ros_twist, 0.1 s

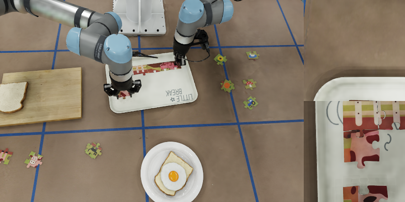R 472 -82 49, -1 0 -100, -9 100 0, 51. L 303 163 17, 0 0 -100, 99 11 0, 0. Camera 852 -40 828, -41 8 -91, 8 100 5

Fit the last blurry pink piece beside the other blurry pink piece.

right_twist: {linear: {x: 0.000, y: 0.000, z: 0.000}, angular: {x: 0.00, y: 0.00, z: 0.00}}
right_gripper: {position: 0.041}
left_twist: {linear: {x: 0.000, y: 0.000, z: 0.000}, angular: {x: 0.00, y: 0.00, z: 0.00}}
left_gripper: {position: 0.000}
